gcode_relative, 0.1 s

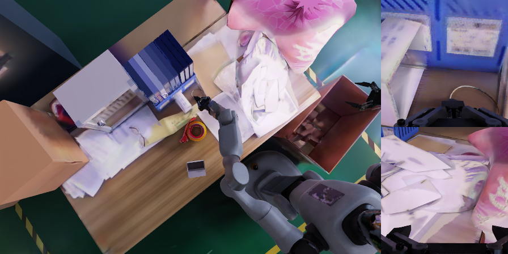R 299 -466 255, 75 31 -58, 39 -92 1, 102. L 791 110 8, 76 14 -63, 18 -98 0, 1. Camera 563 300 1390, 7 -4 -100, -62 -79 -1

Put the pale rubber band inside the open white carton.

T2 G91 G1 X0.2 Y0.2 Z1.2 A0.0 B0.0 C0.0 S0.2
